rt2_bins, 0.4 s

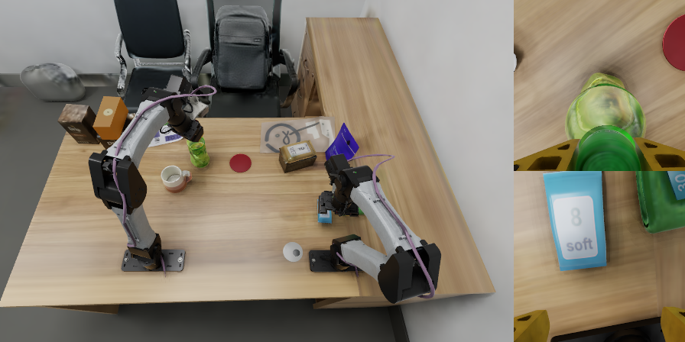R 139 -290 104, 4 -9 -100, -12 -99 8, 65. L 387 192 186, 27 -16 -95, -51 -86 0, 29. Camera -195 -10 945, 50 -2 -87, 0 -100 2

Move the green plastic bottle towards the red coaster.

0 128 127 128 128 128 129 82 127 127 129 128 128 128 191
